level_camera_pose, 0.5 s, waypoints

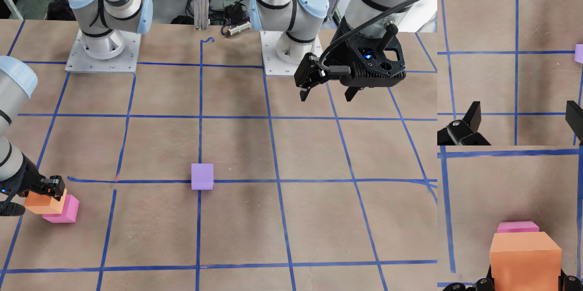R -378 671 234, 0 100 0, -100 0 -4, 53. L 237 428 365, 0 100 0, -100 0 -3, 86. Camera 795, 5 86 50, 100 -6 0
R406668308500600500400500496053 L559607341500600500400500497086

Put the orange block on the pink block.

R406674308500600500400500496013
